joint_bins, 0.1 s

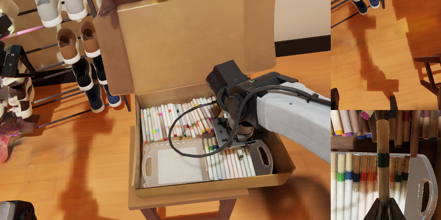R joints 34 90 67 -52 11 14, 293 -152 81, 31 -1 -95, 30 -95 11, 10. L joints 14 78 99 -84 5 10, 279 361 279, 47 3 -88, 4 -100 -1, 98. Camera -35 -98 589, 60 21 -77, 20 -97 -11

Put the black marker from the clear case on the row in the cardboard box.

134 145 148 125 125 132 13 128 128 128 128 128 128 255
